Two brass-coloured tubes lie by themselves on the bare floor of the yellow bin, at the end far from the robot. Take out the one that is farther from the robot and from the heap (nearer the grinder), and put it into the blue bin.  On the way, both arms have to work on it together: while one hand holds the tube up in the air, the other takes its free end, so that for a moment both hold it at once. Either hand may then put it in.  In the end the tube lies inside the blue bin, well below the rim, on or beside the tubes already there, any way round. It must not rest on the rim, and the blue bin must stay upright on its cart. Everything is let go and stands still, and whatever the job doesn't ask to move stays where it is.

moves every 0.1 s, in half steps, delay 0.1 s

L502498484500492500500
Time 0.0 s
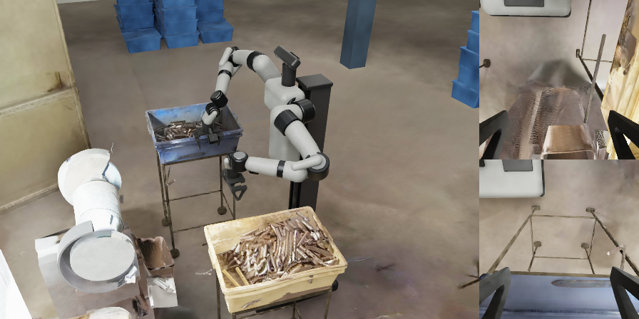C534 R463777685501600501406501466089e493689754 L495780599504600503536501407089e571719564

L504500465500482500500
L508498443499468502500e523410485
L516502438500458500500e516364485
L518500415496450500492
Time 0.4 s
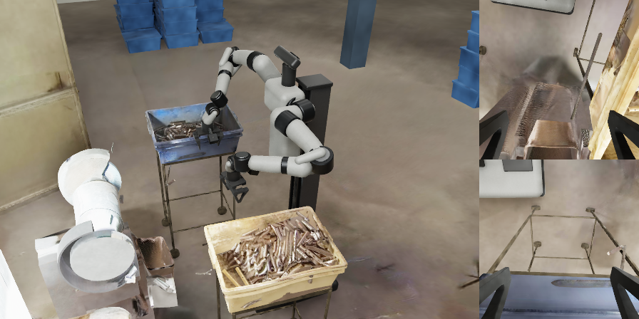C534 R463777685501600501406501466089e493689754 L495779592501600505551504414089e573708562

L520500410496446499492
L524498405494444498487
L517496406497440501492
L509488401496440505487
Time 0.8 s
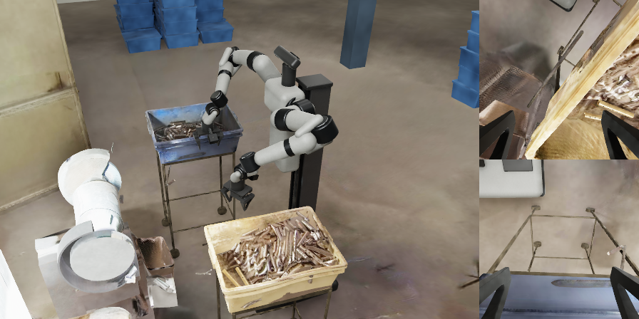C534 R463777685501600501406501466089e493689754 L499779576499600504580503440075e572681564

L508488403496442505491
L509492407497442503487
L508494409499442504492
L509504407499440504487
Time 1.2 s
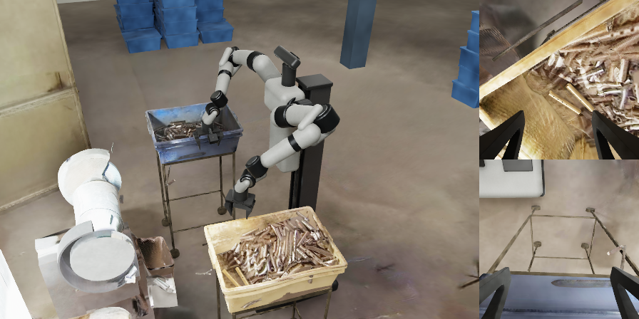C534 R463777685501600501406501466089e493689754 L501777558495600501597505478058e573673567

L510510410499440504492
L508524415499442504487
L505538423500442504492
L503556433500442504490
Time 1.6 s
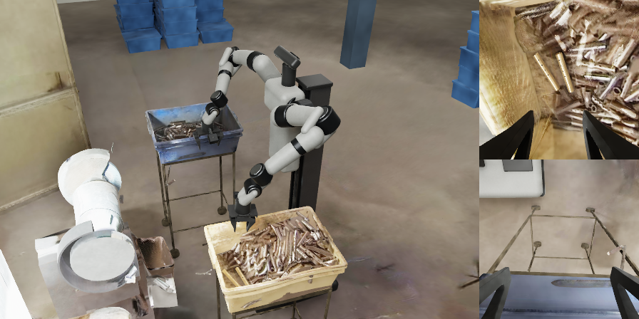C534 R463777685501600501406501466089e493689754 L502779539492600496598508520041e573677566

L503570446503442503494
L496588460505446504500
L495604466503450503500
L495618485504472501500
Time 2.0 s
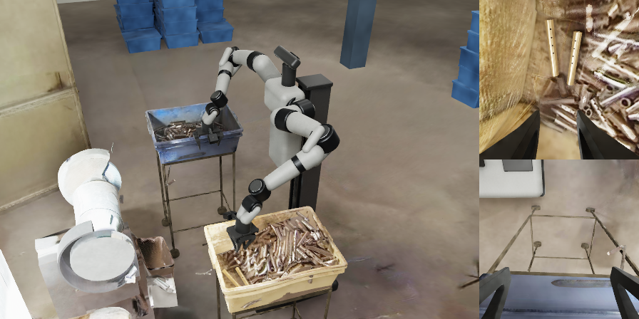C534 R463777685501600501406501466089e493689754 L501792526491599491582512556033e574693563

L496622499506492500500
L494598504506498500500e494606515
L493572506506498500500e488572515
L490532505
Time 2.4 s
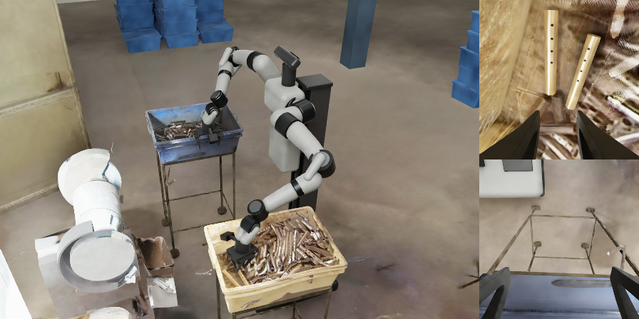C534 R463777685501600501406501466089e493689754 L501813524493599492577511563033e575718564

L488502498
L493494495
L497496497
hold
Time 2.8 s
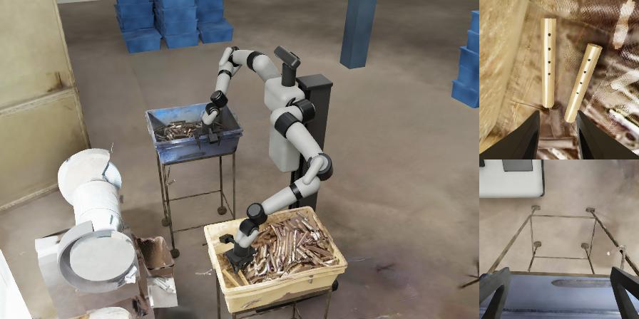C534 R463777685501600501406501466089e493689754 L500815525492599493576511564033e574721564

hold
hold
hold
hold
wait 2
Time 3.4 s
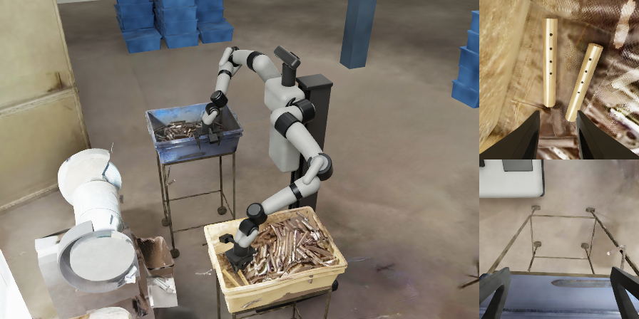C534 R463777685501600501406501466089e493689754 L500815525492599493577511563033e574721564

hold
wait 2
L495514490500502500500
L492528482500504500500
L486542486501504503500
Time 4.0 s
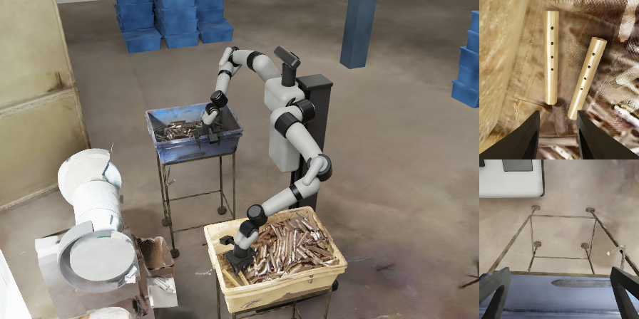C534 R463777685501600501406501466089e493689754 L500817522493599492577510562033e573723565

L479548492501506503500
L484542498
L485532505
L488526509
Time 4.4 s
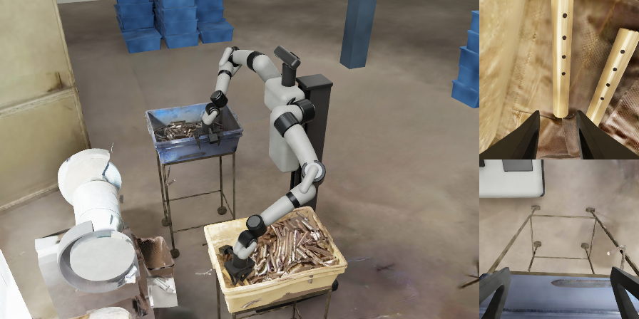C534 R463777685501600501406501466089e493689754 L498825519492599492579511561033e568731568

L493524506
L495518507502500501495
L493512508502500501495
L493506506502502501470
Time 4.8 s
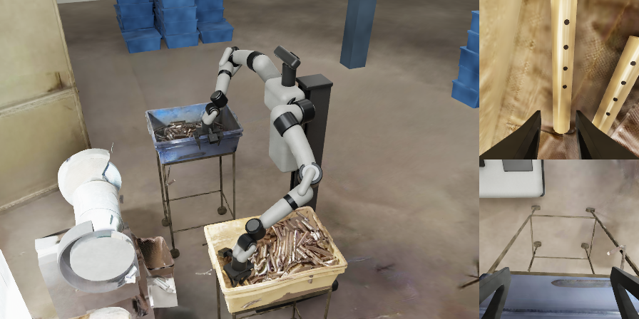C534 R463777685501600501406501466089e493689754 L498828519492599493578511561029e566734569

L493504506501502503473
L496504505500500500486
L497504508500500500487
L497504508500500500487
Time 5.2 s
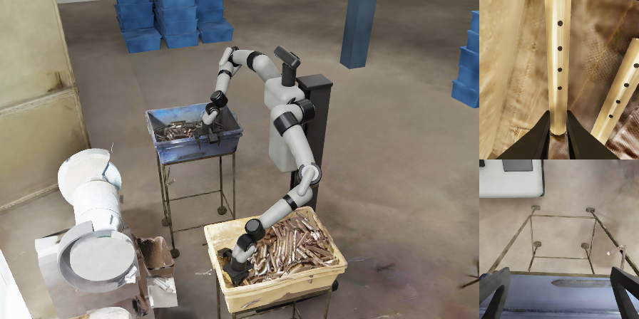C534 R463777685501600501406501466089e493689754 L497828519492599493579511561014e566735569

L497504508
L498504506
L498504506
L497504508
L495504509
L495504507
L497504508
L497504508
L497504508
L497504508
L497504508
L497504508
L498504506
L500504504
R500494494497494501500 L502482505
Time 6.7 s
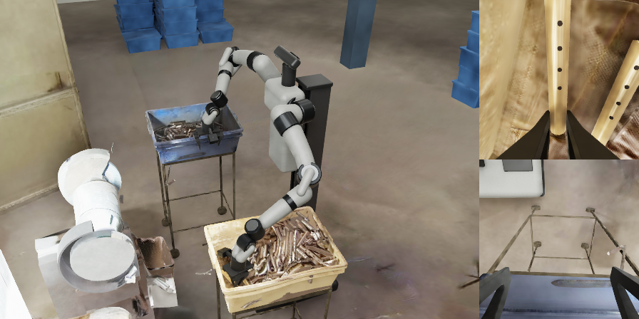C534 R463777685501600501406501466089e493689754 L497828519492599493579511560014e566734569

R500490487495488502500 L508462507
R499482480490480505500 L515422501
R496478482487474506500 L525398496
R497474480485468507500e526456505 L529372490
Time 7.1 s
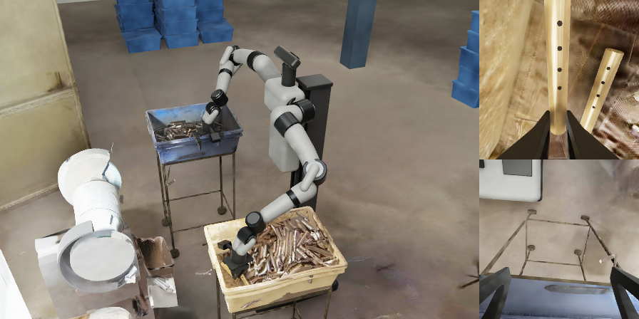C534 R464776682501600496410499456089e495687755 L498819523491599495579510560014e570725566

R494470476482464508500e526452503 L530362488496502500490
R493464474481462510500 L524358492496514511490
R493466474481460510500 L523354496496526518490
R495468473481460510500 L514364524499536525490
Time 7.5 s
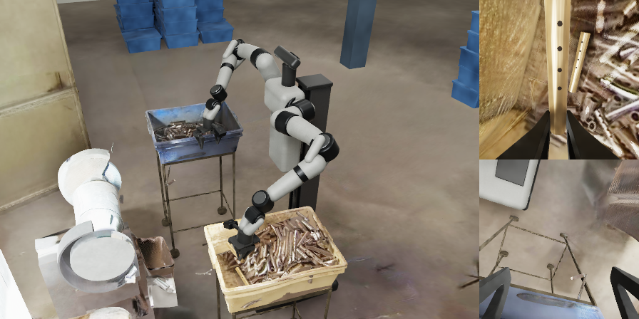C534 R465770675500598482426488434089e499681756 L503794524486599498582513556014e575695563

R491468473479462509500 L491362541500540534490
R491468473479460509491 L464382574501542537490
R493470474481460510491e503484492 L454406592501542537490
R495470473481460510489e497486490 L443440613505546538490
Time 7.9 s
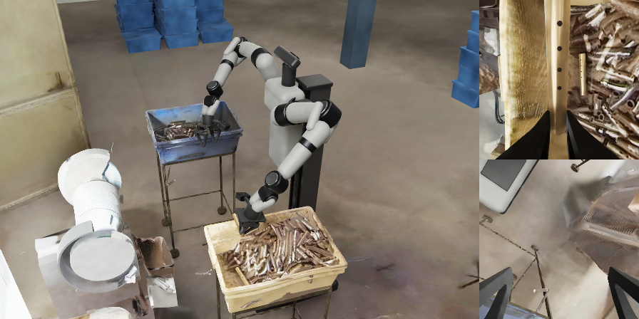C534 R464764669502595468449473418082e501678757 L501771536465593507589531533014e574670569

R493466468479460509494 L442462617506544536490
R497466461478458509491 L440474623508542537490
R495470466479458509495 L436476628510544538490
R501474468480458508491 L436480628510544538490
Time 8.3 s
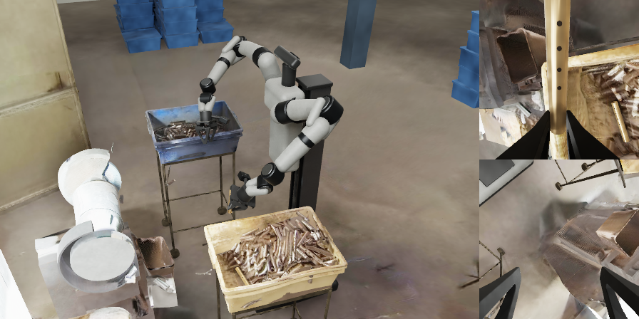C534 R464757663507589456476458412070e500677756 L490765560448582524585552507014e575668570

R504474465480458508494 L433478629509544540490
R504474465480458508491 L433476631509546540490
R504474465479458505494 L436480632510546538490
R502474465479458505491 L436480634511544538490
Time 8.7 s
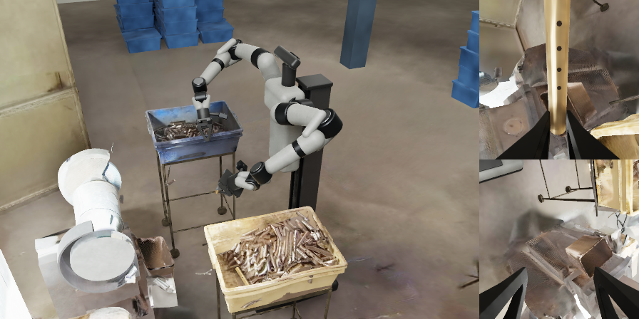C534 R464751657517583447505446416058e494681753 L478761584440566545567572485014e575681566

R504476465481458506495 L438478635511544538490
R505478468483464506500 L441480636512546536490
R506482472483468505500 L441480632512544536490
R506486479487476501500 L439480618511536534490
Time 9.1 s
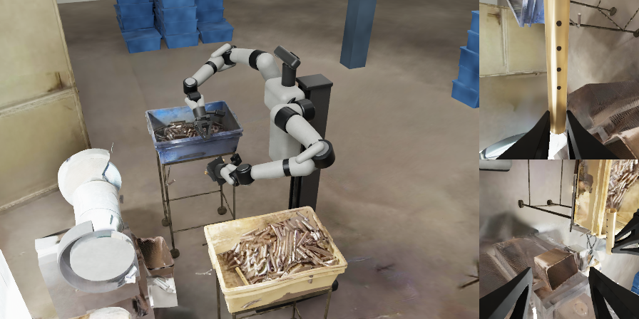C534 R464745651528577443529437428050e488685748 L466758611445548568540587472014e571709563

R503488480491482501500 L441474613510532531490
R502494488496490500500 L454472590505522521490
R500498494 L463476565504512512490
L479486528500504506490
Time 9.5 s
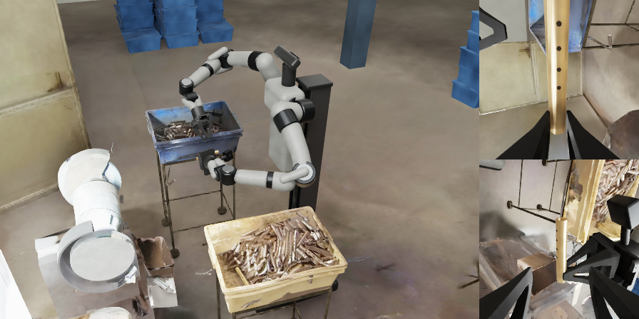C534 R465743648533575442537433435050e484688745 L457755631452535581519594471014e560733570

L491494507
hold
hold
L499500497
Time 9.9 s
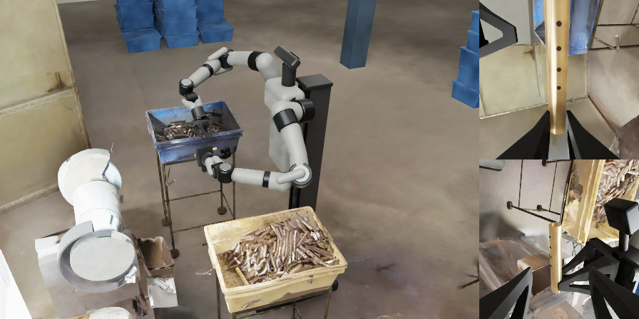C534 R465743648533574442537433435050e484689745 L455754634452533581517594471014e558735571

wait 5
R506512496
R512524490
R520538480500500500496
R526544471
R525542473499498497492
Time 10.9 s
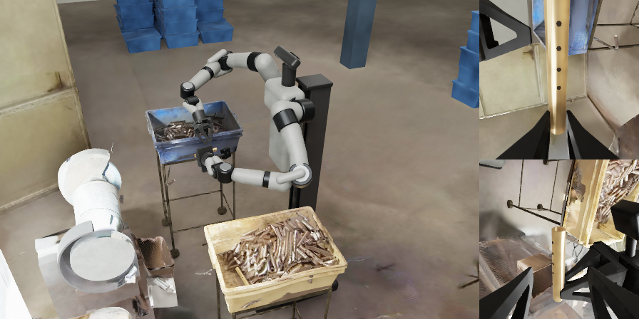C534 R466748646532575442538434435048e483691745 L455754634452534581517594471014e558735571

R523538477499498497495
R516528478501500498495
R515522482
R510512491500500500490
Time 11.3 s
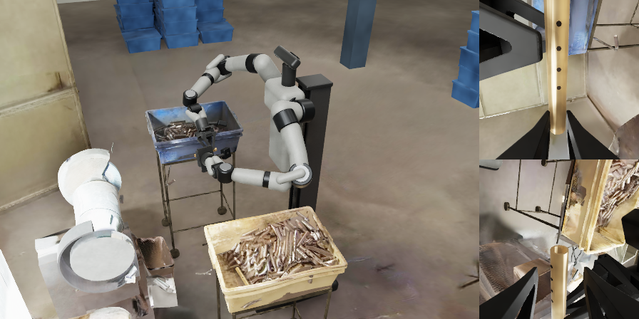C534 R470754641534574442538433437040e482696743 L455754634452534581517594471014e558735571

R503508499502502501491
R504506501
R504504501
R504504501
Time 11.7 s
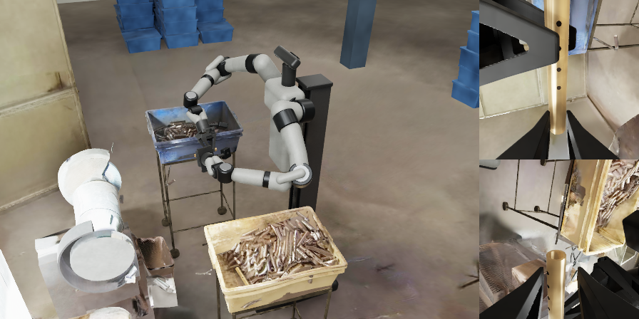C534 R470755640534574442538433437029e481697742 L455754634452534581517594471014e558735571

R504502501
R502502501502500501471
R502504501502500501471
R504500501501500498485
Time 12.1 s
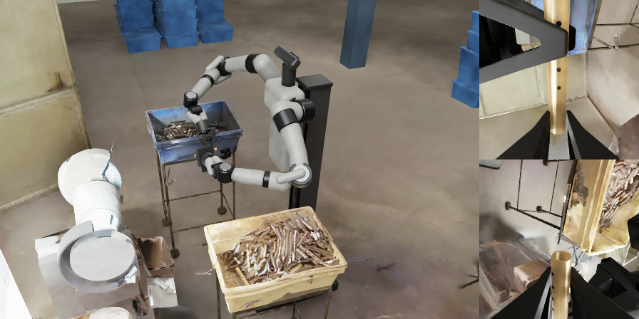C534 R470756641533575443539434436015e481697742 L455754634452534581517594471014e558735571

R504500500499500497487
R503500499499500497487
R503498497499502497487
R505498498
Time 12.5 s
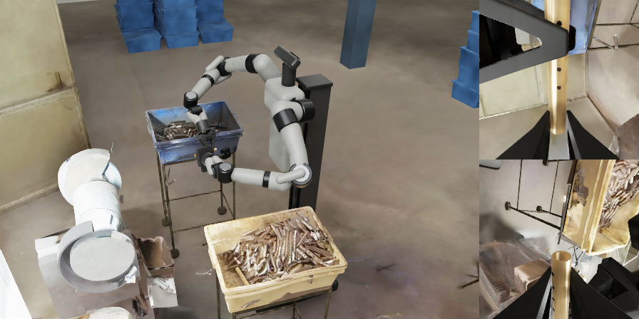C534 R470756641533575442538434436014e481697743 L455754634452534581517594470014e558735571

R504498500
R504498500
R504498500
R504498500
R505498498
R505498498
R505498498
R504498500
R504498500
R504500500
R505498498
R505498498
R504498500
R504498500
R504498500
R505498498
R504498500
R504500500
R504500500
R505498498
R505498498
R504498500
R504500500
R504500500
R504498500 L498500499500500500523
R504498500 L500500500500500500523
R504498500 L501502498500500500519
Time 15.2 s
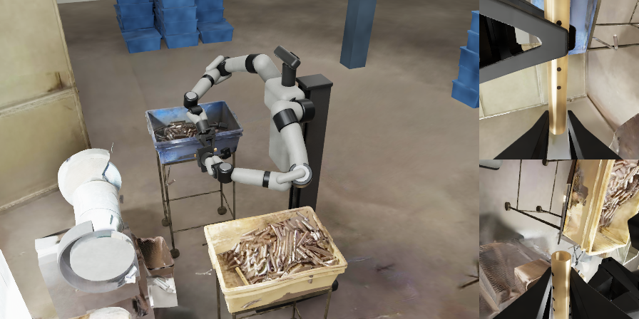C534 R470756640533574442538433436014e481697743 L455754634452534581517594470024e558735571

hold
hold
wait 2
R498500518 L508492484500500500510
R494502538502500501490 L517486470500500500510
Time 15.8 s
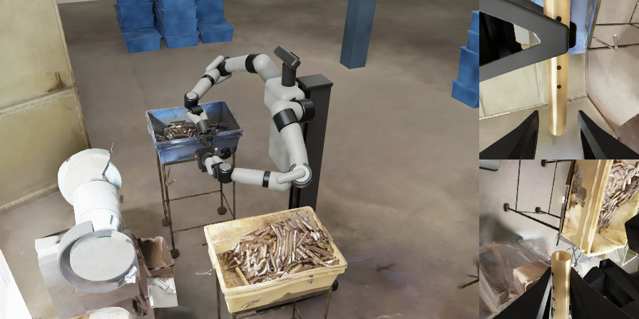C534 R471755640534574442537433436014e482697743 L455754633452534581517594470036e558734570

R487504576509510505490 L528476446500500500513
R484506601516518508490 L541474436501502498509
R479506622524526509490 L544476427501500498513
R473504633527532512490 L546476427501500498509
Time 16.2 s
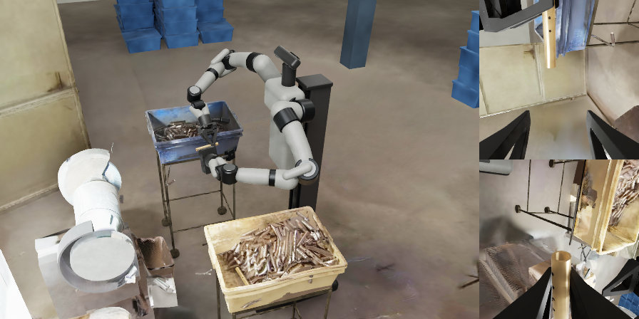C534 R470756655529578444533437430014e490690751 L461749622452534581516594470052e563727566

R473498637529536513490 L540482442501500498509
R474500640529536513490 L532486454499500497506
R474500640529536513490 L518494479
R474500640529534513490 L508500495
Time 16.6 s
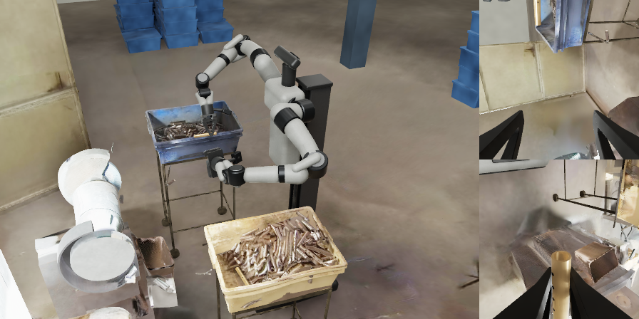C534 R466757681512588454518453414014e506675760 L467745611452535581517594469062e569717563

R475500642532534512490
R476498640532534512490
R478498641532534512490
R478500641531534514490
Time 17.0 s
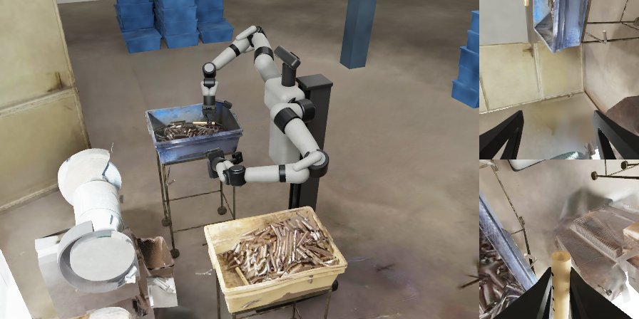C534 R463757707497596471498471404014e521666762 L468745611453535581517594469062e569716563

R478508641529534513490
R479514644532534512490
R482538636531532509490
R487560623529532508490
